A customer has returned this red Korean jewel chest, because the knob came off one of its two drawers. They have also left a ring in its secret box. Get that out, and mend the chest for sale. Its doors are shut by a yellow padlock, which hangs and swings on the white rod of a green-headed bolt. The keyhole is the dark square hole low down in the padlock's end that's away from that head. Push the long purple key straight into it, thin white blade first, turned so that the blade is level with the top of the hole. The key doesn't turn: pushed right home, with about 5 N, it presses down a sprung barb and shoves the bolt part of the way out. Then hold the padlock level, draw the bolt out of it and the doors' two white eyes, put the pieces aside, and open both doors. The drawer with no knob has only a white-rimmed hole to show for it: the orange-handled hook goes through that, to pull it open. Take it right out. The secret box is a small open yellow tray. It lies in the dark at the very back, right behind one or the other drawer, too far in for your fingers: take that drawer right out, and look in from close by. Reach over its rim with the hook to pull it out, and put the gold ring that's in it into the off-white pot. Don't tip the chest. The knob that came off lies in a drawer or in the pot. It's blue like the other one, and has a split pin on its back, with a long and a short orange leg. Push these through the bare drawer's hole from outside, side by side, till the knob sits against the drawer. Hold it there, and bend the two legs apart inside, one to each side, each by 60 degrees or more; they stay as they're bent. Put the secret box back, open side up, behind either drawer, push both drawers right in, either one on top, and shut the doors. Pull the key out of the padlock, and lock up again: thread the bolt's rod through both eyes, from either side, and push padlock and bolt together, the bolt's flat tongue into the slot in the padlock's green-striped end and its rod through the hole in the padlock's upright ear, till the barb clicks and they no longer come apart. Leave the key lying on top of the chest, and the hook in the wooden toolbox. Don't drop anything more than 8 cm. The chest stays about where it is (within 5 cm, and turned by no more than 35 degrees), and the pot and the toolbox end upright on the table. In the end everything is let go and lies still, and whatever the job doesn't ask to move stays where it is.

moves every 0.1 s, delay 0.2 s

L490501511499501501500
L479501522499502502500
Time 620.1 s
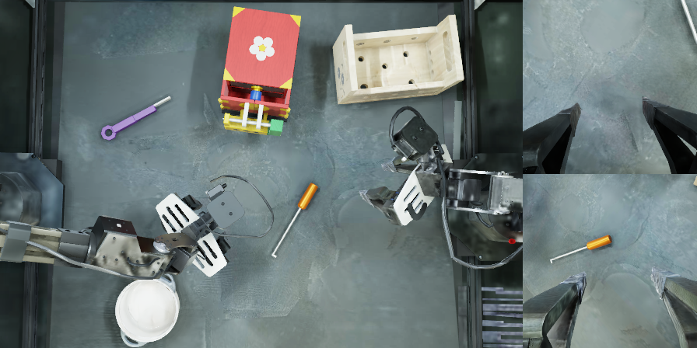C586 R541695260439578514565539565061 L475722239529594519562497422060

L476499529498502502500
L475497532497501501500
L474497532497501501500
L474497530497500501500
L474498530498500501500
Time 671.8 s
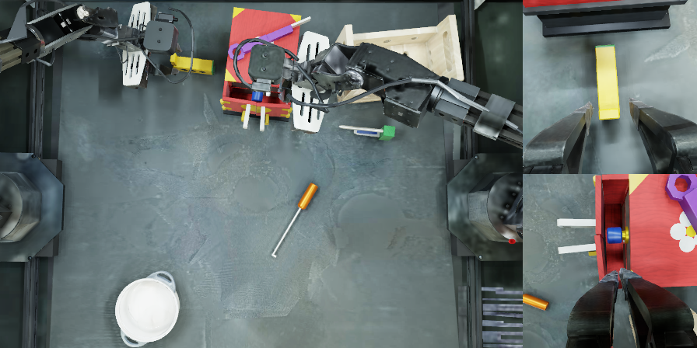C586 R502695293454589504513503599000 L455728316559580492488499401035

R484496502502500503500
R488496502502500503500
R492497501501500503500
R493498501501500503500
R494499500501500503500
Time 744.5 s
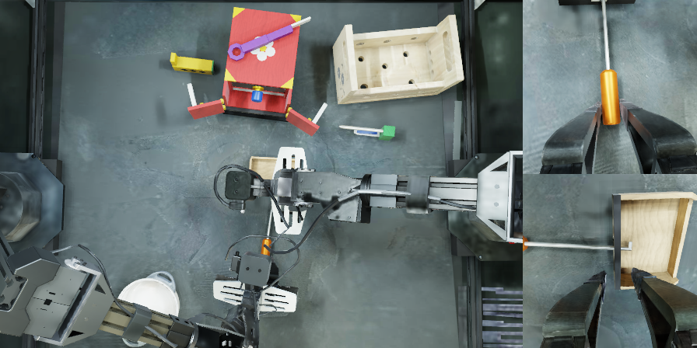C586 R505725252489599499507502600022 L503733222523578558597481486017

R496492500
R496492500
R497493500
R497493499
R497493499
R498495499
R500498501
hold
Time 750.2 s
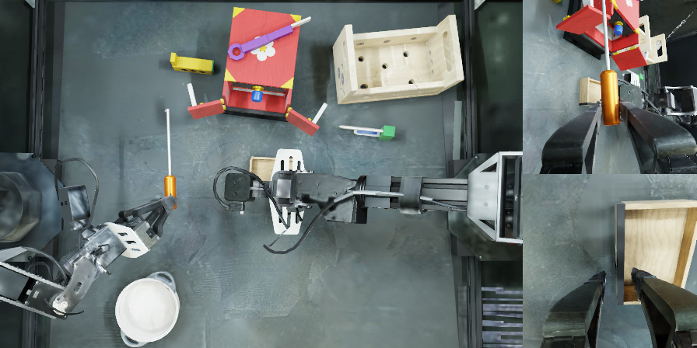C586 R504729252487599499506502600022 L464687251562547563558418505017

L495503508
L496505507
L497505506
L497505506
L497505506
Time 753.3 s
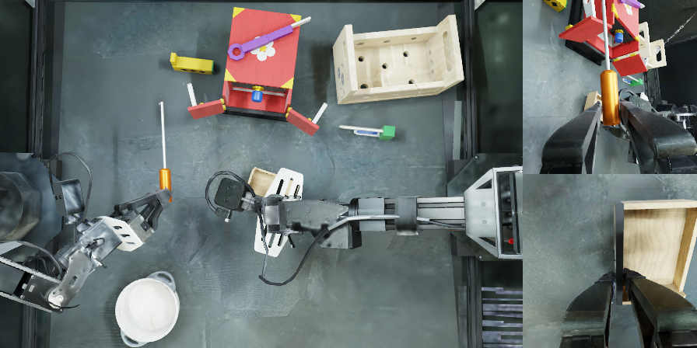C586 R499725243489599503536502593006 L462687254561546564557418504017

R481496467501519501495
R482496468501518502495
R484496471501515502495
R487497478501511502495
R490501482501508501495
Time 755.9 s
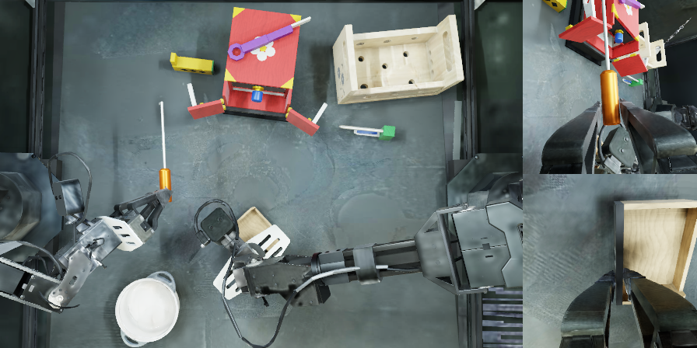C586 R488729226491599508574501567006 L462687254561546564557418504017

hold
R500500501500500500519
R500500502500501500519
R500500503500501500515
R500500503
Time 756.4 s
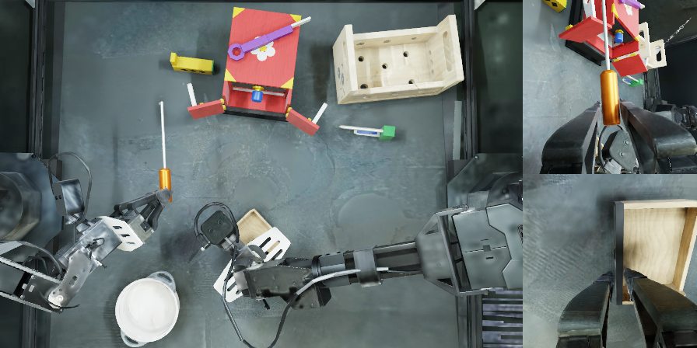C586 R488729225490599508573502568015 L462687254561546564557418504017

R500500503
R501500502
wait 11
R499499500
R499499500
R499499500
hold
hold
hold
hold
hold
R499486502500499500500
R499473503500498500500
R498465507501493500500
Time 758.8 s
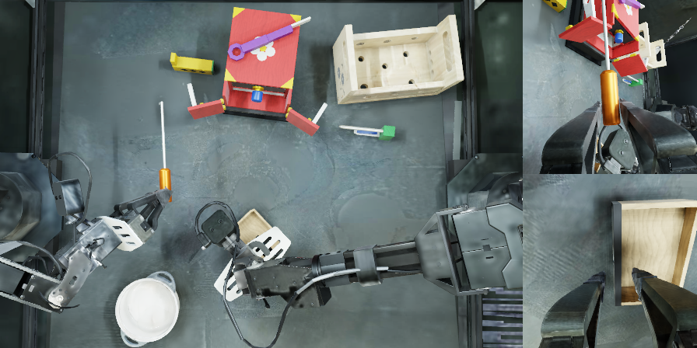C586 R488730225491599508574501567023 L462687254561546564557418504017

R497464510502489501500
R497469516503485500500
R497474519503482499500
R496478522503480499500
R497480523504479499500
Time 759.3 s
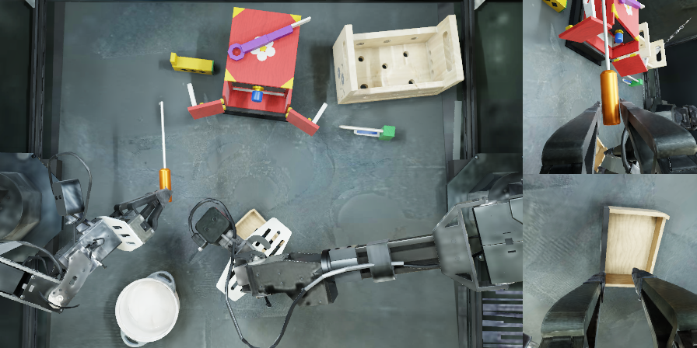C586 R489719229492599510563498578023 L462687254561546564557418504017

R497481523504479499500
R497482523504479498500
R497483523504479498500
R497484523504479498500
R496484523504479498500
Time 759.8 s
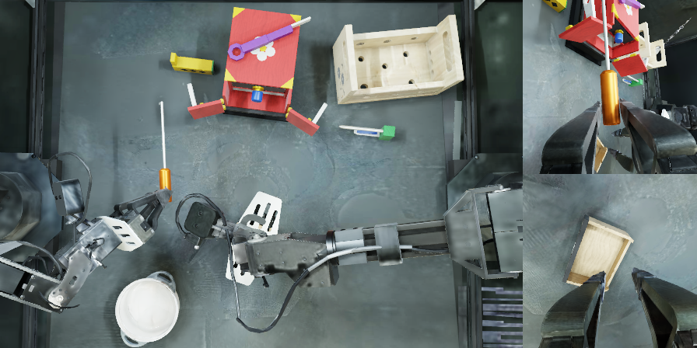C586 R490713238492599513534490594023 L462687254561546564557418504017

R496484522504479498500
R497485523504479497500
R497485522504479497500
R497487523504479497500
R497487523503480497500
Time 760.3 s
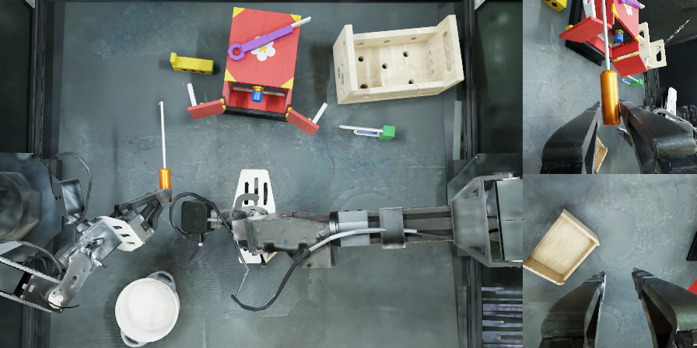C586 R491709246494598517500483599023 L462687254561546564557418504017

R497487523503480496500
R497488523503480496500
R497489523504479495508
R497489523503479495508
R498490523503480495507
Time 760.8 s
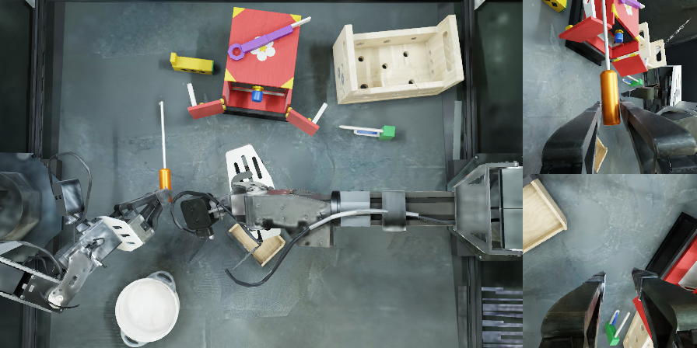C586 R493706256495598520467480592025 L462687254561546564557418504017

R498492523503480495500
R497493523503480495500
R497492523503480495500
R497493523503480494500
R498495524503480493500
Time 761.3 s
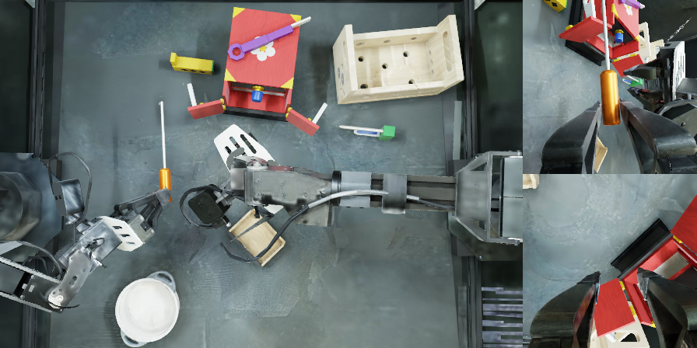C586 R495703266497597524437480575033 L462687254561546564557418504017

R498497523503480492500
R498500523502481492500
R498503523502481491500
R499504524502481491500
R498505523502482491500
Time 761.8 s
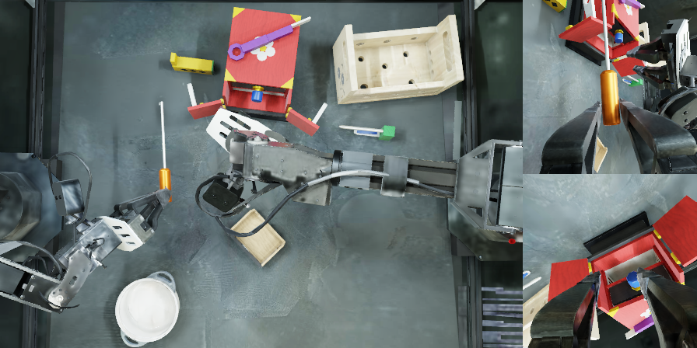C586 R497700277499596528415485550033 L462687254561546564557418504017

R498506519501484492500
R499506515501487493500
R498505508500492496500
R498505507500494497500
R497506506500493496500
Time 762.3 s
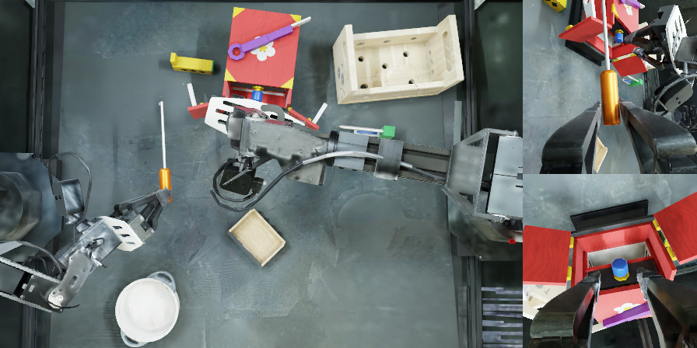C586 R498701286502595531404493528033 L462687254561546564557418504017

R498506508500493496500
R498507509500493496500
R498506509500493496500
R497506508500494496500
R497505504500496497500
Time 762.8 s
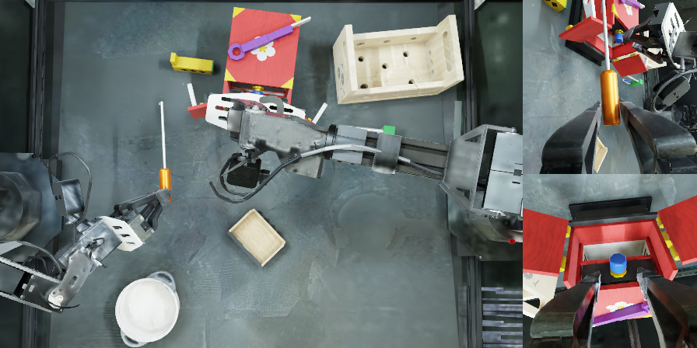C586 R499701289503595532402497518033 L462687254561546564557418504017

R498505501
R498505500
R498504500
R498504499
R498504500
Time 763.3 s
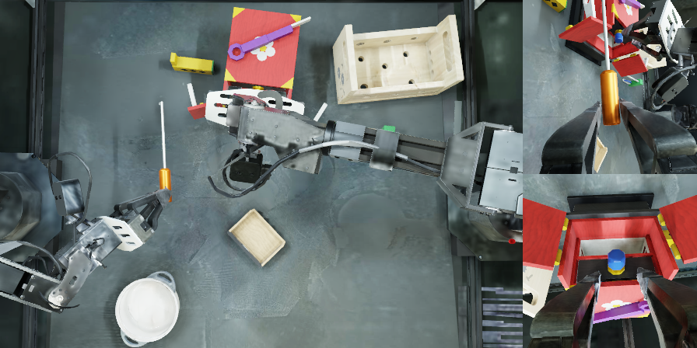C586 R499701291504595532401499514033 L462687254561546564557418504017

R498502500
hold
hold
hold
hold
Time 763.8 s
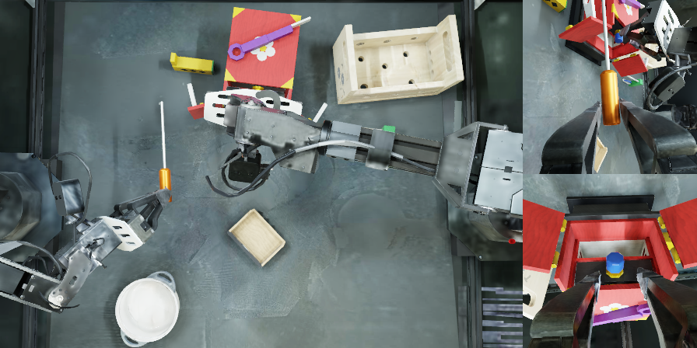C586 R498702291504595532401500513033 L462687254561546564557418504017

R501506502
R502510504
R503513505
R504514505
R504510504
R505510503
R505510503500501499500
R504512503
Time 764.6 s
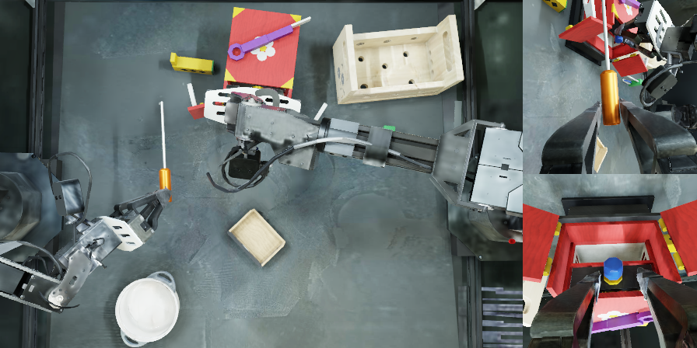C586 R498705293503595532401499513033 L462687254561546564557418504017

R505513504
R505510503
R504506502
R504504502
R504504501
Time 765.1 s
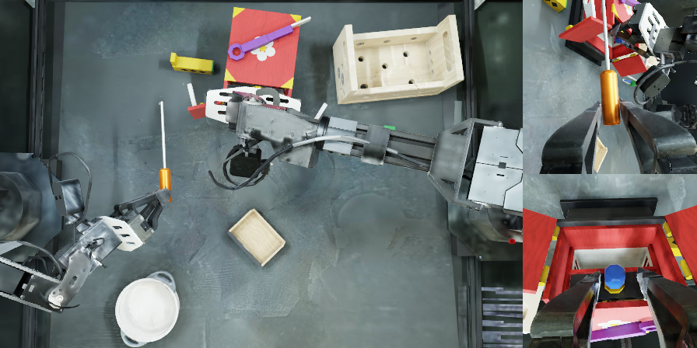C586 R498708294503595532401499513033 L462687254561546564557418504017

R504504501
R504504501
R503502501
R502501500
hold
hold
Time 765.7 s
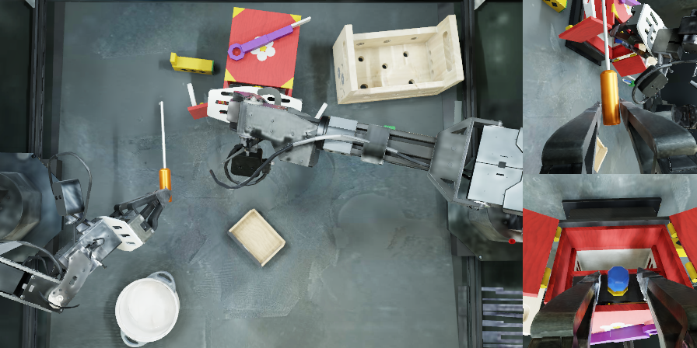C586 R499709294504595532401500514033 L462687254561546564557418504017

R500500500500500500467
R500500500500500500467
R500500500500500500480
R500500500500500500483
R500500500500500500483
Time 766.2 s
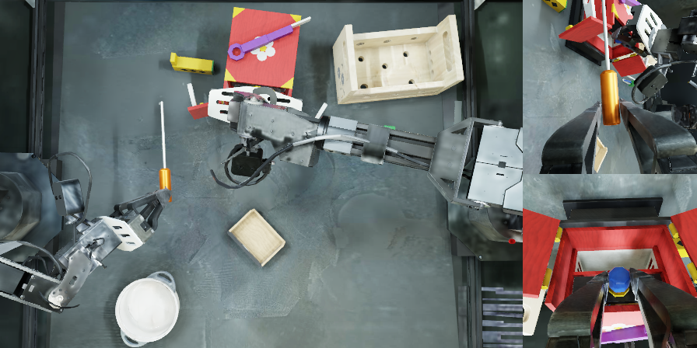C586 R499709294505595532401500514017 L462687254561546564557418504017

R500500500500500500483
R499499494
R497499488
R496498480
R495498474
R495498468
R495499467
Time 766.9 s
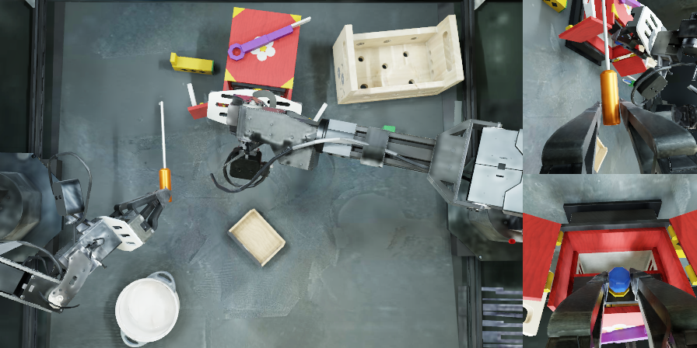C586 R499709292505595532401500515017 L462687254561546564557418504017

R494498464
R494497461
R494496459
R494495462
R495495470
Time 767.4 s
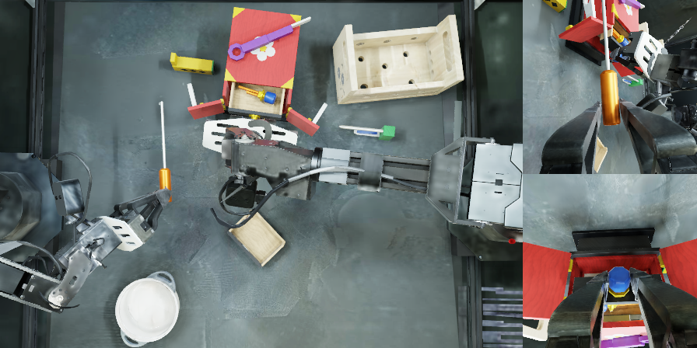C586 R497710280506594532401501516018 L462687254561546564557418504017

R495494475
R496494479
R495493481
R494494482
R494493484
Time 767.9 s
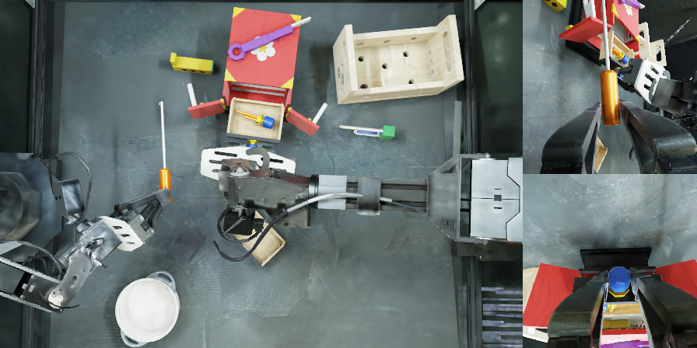C586 R497710270507594532401502515018 L462687254561546564557418504017

R494493486
R494494486
R493494486
R493494487
R495496490
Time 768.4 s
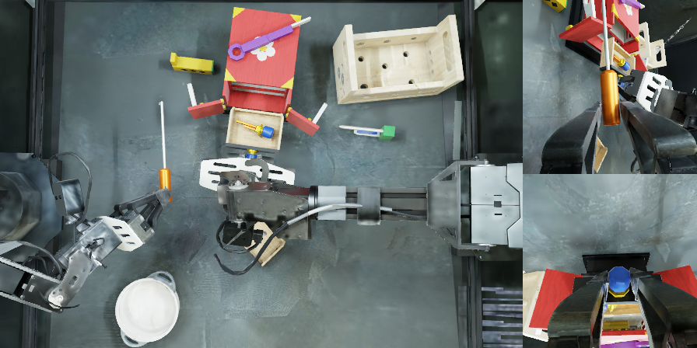C586 R496709266507594532401502515018 L462687254561546564557418504017

R496497492
R496497493
R496497494
R496497494
R496497495
R497498497
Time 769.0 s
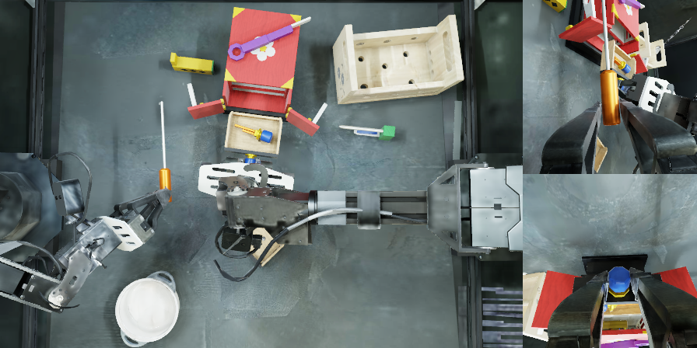C586 R496709264506595532401501515018 L462687254561546564557418504017

hold
hold
hold
R511507492500496500490
R521514484499492500490
R529516478499490500490
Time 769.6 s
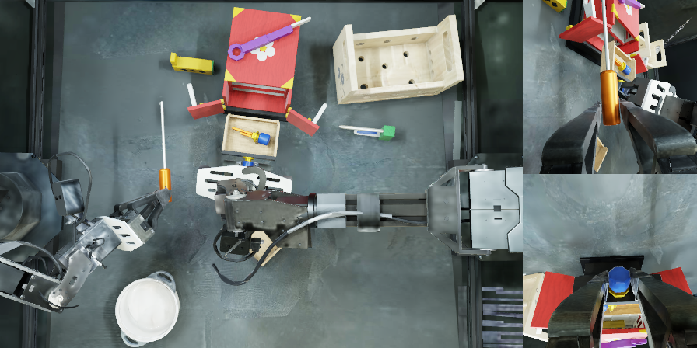C586 R495709262505595532401501514018 L462687254561546564557418504017

R522508484499492501490
R524509484500493501490
R528513484500492501490
R532515480499490500490
R524511484499493500490
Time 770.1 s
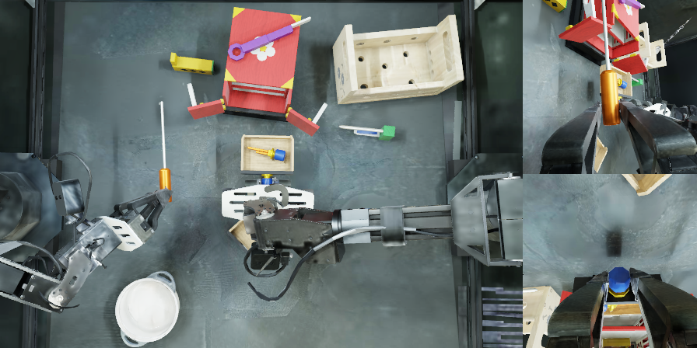C586 R505716255502595531400501502018 L462687254561546564557418504017

R524512484499493500490
R528515484500492500490
R530517481499491500490
R522512485499493501490
R519512490500495500490
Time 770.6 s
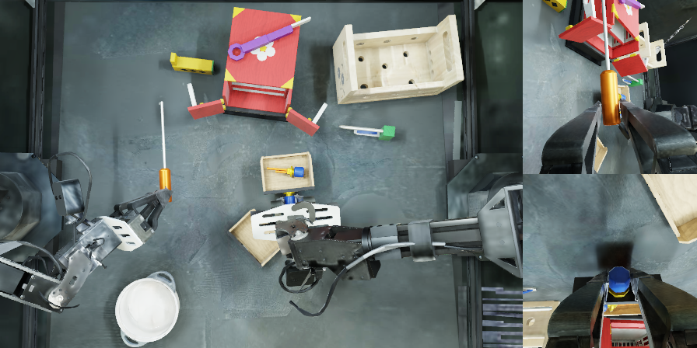C586 R516722248498595530401501490018 L462687254561546564557418504017

R517513494500496500490
R517514494500496500490
R514512494500497500490
R512509495500497500490
R510509497
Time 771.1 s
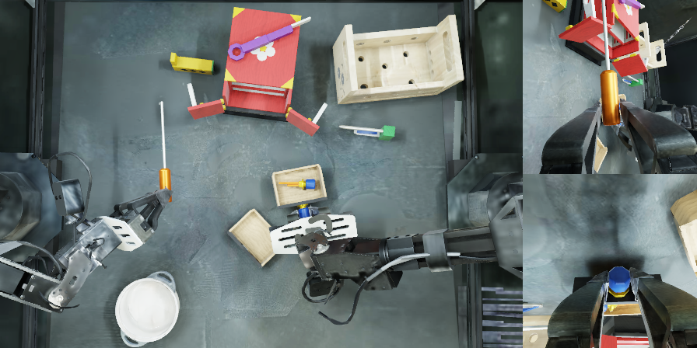C586 R523728243495596529402500482017 L462687254561546564557418504017

R508509499
R507509500
R507511501
R508513501
R509512501
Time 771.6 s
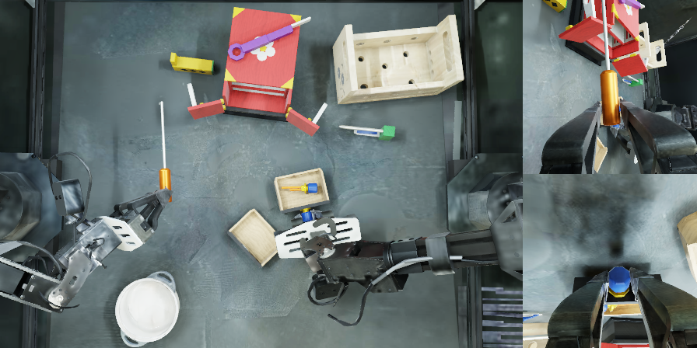C586 R524730242493596528402498480017 L462687254561546564557418504017

R509509501
R507507501
R507506502
R507506502
R506504501
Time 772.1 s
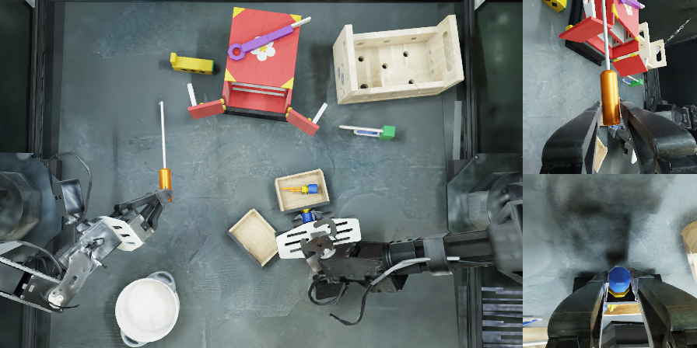C586 R525732241493596528402498480017 L462687254561546564557418504017

R504503501
R502501500
hold
hold
R500500500500499499517
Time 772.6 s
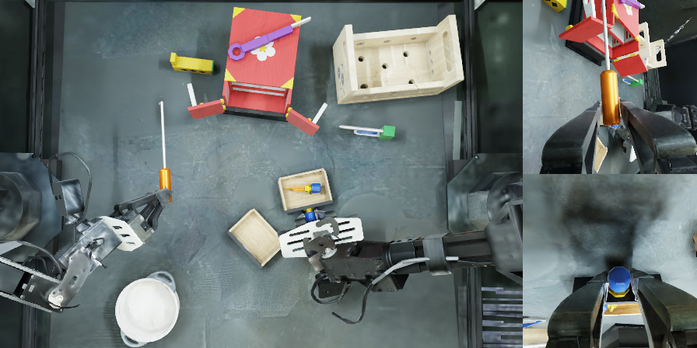C586 R526733242494596529402500480017 L462687254561546564557418504017

R500500500500499499517
R500500500500500500515
hold
hold
hold
hold
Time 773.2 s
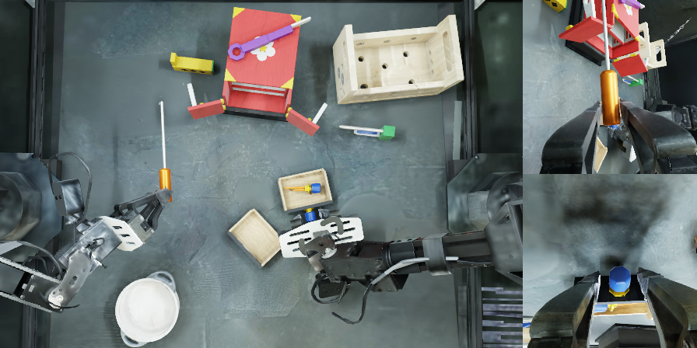C586 R526734242494596529402500480034 L462687254561546564557418504017

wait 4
R500492499 L511505492500499498490
R501483497499501500500 L522511483501499496490
R501476494 L531512475500499495490
R498479495 L523506480500500496490
R497481497498503504500 L526506485500501496490
R497481499497506506500 L532509488500500495490
R497478500496508507500 L538513487500499494490
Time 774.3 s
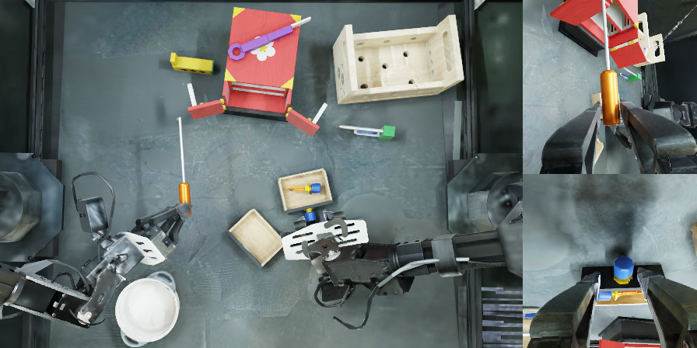C586 R528729241496596528402502481034 L470692248562543566555416504017

R499484501497506505500 L527507492499499495490
R501489504497508505500 L528507499499499496490
R502491507496511506500 L533509504499499495490
R502490509495513507500 L540512507499498494490
R500491508496509506500 L528507506500499495490
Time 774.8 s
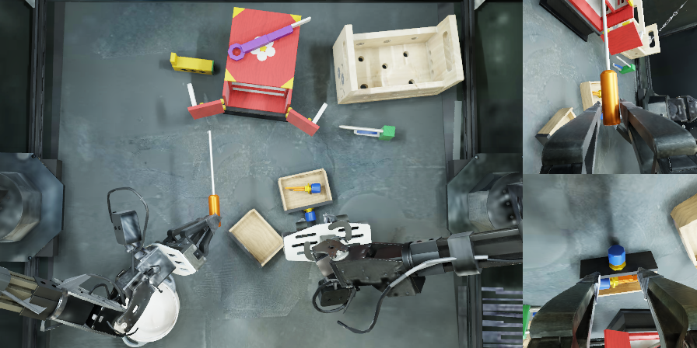C586 R527724240491596525401494489034 L482697244564540566550414503017

R501492508496510506500 L527505510500499495490
R501491508495512507500 L531505515499499495490
R501491509495513508500 L533507518499498495490
R501489511494516509500 L530505525499498495490
R502488511492518511500 L526503528499499495490
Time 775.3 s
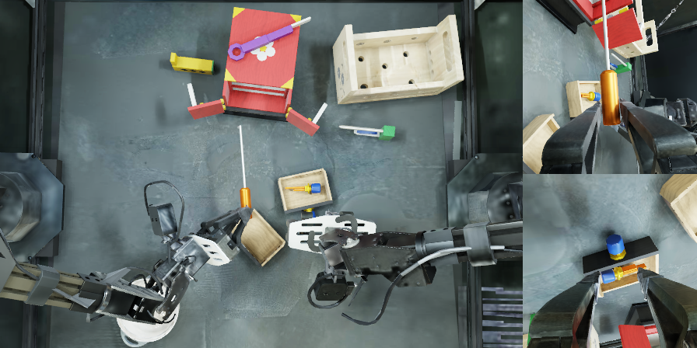C586 R527721241486597520402484507034 L496703249565536567546411503017

R502486513492520512500 L519500530499500496490
R501487513492520512500 L512498531
R502488513492520512500 L507495519
R502487512491519512500 L503495509
R502487512491519512500 L501495502
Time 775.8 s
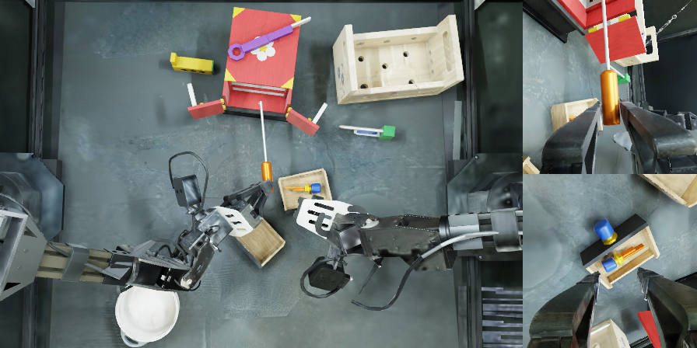C586 R527717244476596515409473532034 L503706260566534567543410503017

R501487512491520512500 L500496501
R502488513492520512500 L500496500
R501488513492520512500 L500495501
R501488513492520512500 L500496501
R502488513492520512500 L500496500
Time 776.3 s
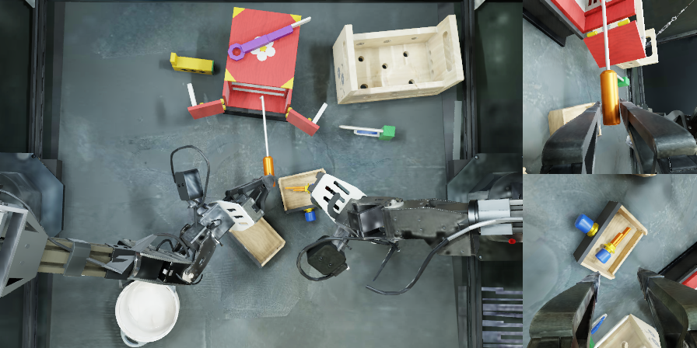C586 R526712248464592512428464559034 L503705261566534567542410504017

R502487513492519512500 L500497500
R502487513492519512500 L500497501
R501488514492519512506 L500498501
R501488514492519512506
R501488514492519512500
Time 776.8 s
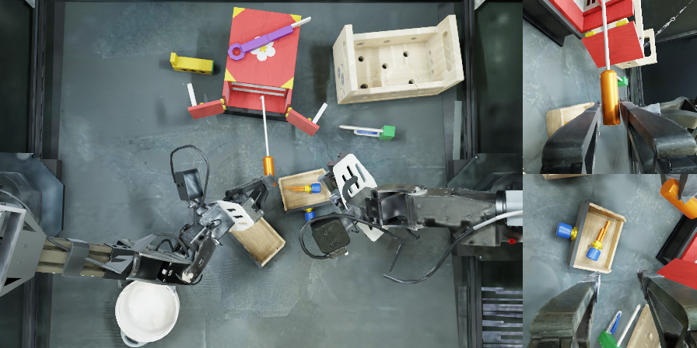C586 R526706252452587513454463581035 L503705261566533567542409504017

R502488514492519511500
R502488513493519511500
R502488514493519511500
R502489514493519511500
R502489514493519512500
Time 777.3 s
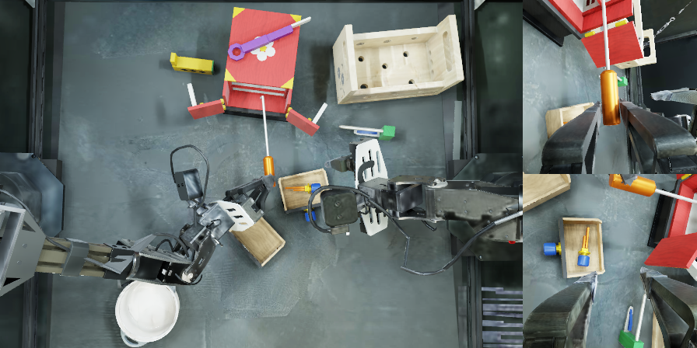C586 R525701257443580517485469594039 L503705261566533567542409504017

R502488514493519512500
R501488513493518512500
R502489514494518511500
R502488514494518511500
R502489513494516510500
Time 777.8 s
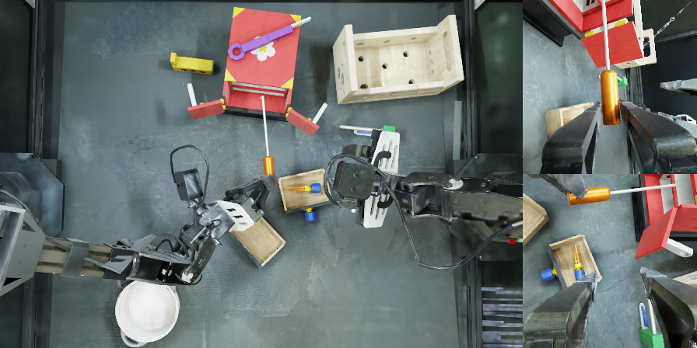C586 R525695262436572526518482597039 L503704261566533567542409504017

R502491512495514508500
R502493511496512507500
R501495508498508504500
R501496508498507504500
R502496508497509504500
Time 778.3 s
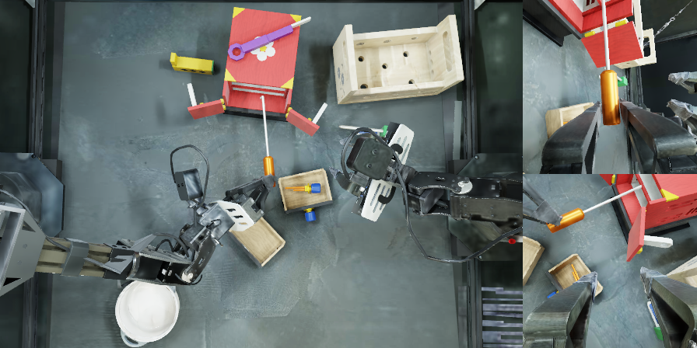C586 R525690267433566534542495591039 L503704261566533567542409504017

R502494508497510505500
R502495508498509505500
R501497505499505503500
R500499503
hold
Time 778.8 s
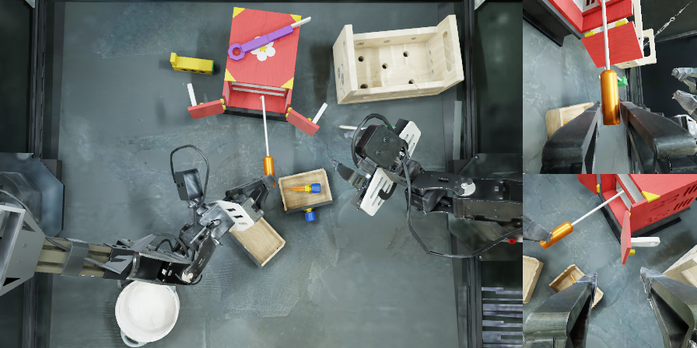C586 R526688270433563539552502585039 L503704261566533567542409504017

hold
L500499508
L501498517
L501498523
L501497524
L501497521
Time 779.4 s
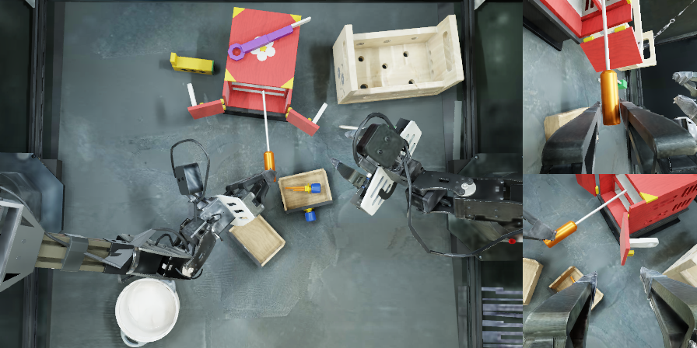C586 R526687270433563540552502585039 L504704264566533567542409504017

L502495519
L502495518
L503496517
L502498516
L502499515
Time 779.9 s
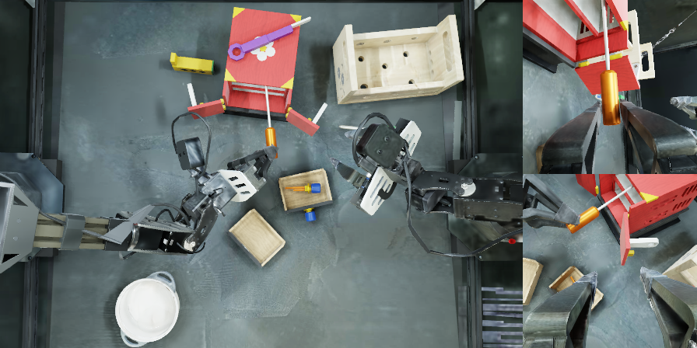C586 R526688270433563540552502585039 L504702274566533567541409504017

L503499514
L503500514
L503500512
L503498511
L503498509
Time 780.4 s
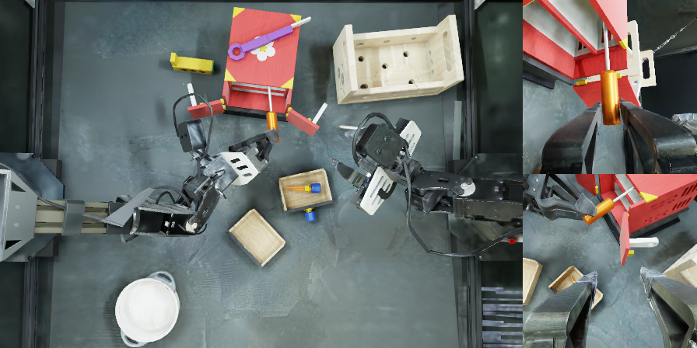C586 R526688270433563540553502585039 L505702281566534567542409504017

L503499505
L503499505
L504498505
L504498506
L504498506
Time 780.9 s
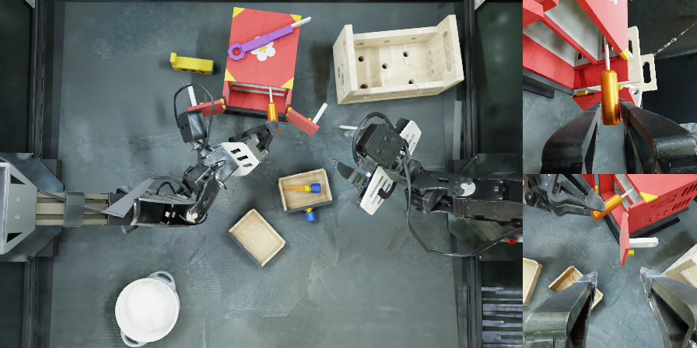C586 R526688270433563540553502585039 L505702284566534567543410504017

L504498504
L504498501
L504498500
L504498499
L504498499
